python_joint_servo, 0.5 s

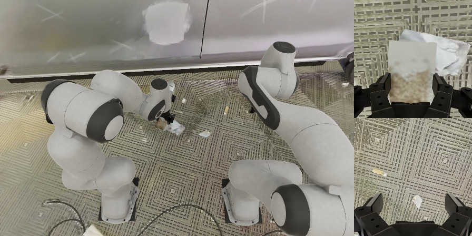R joints -1 -41 -1 -153 1 112 44, 331 -306 320, 0 2 -100, -100 2 0, 85. L joints 6 1 -35 -155 2 156 -56, 355 98 88, 0 0 -100, -34 -94 0, 54. Camera -193 19 1129, 48 0 -88, 1 -100 0
right.servo_j([-0.014, -0.719, -0.014, -2.666, 0.017, 1.951, 0.767])
right.gripper.move(0.085)
left.servo_j([0.110, 0.025, -0.618, -2.701, 0.039, 2.724, -0.982])
left.gripper.move(0.054)

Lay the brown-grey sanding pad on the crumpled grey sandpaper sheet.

left.servo_j([0.068, 0.108, -0.618, -2.636, 0.158, 2.720, -1.130])
left.gripper.move(0.015)
